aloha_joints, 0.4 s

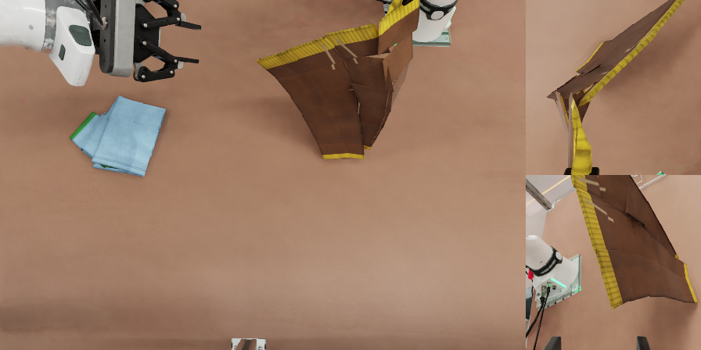R joints 27 4 -3 -95 54 98 -55, 466 -96 507, -28 76 -59, 84 -10 -53, 51. L joints -3 20 -50 -48 20 54 12, 434 232 590, -6 11 -99, -82 -57 -1, 12. Camera 873 28 1040, -32 -1 -95, -2 100 0
[-0.053, 0.346, -0.875, -0.834, 0.355, 0.946, 0.216, 0.13, 0.467, 0.071, -0.056, -1.653, 0.940, 1.706, -0.967, 0.58]

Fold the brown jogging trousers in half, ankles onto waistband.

[-0.053, 0.346, -0.875, -0.834, 0.355, 0.946, 0.216, 0.00, 0.583, 0.015, 0.045, -1.717, 0.692, 1.976, -0.998, 0.57]
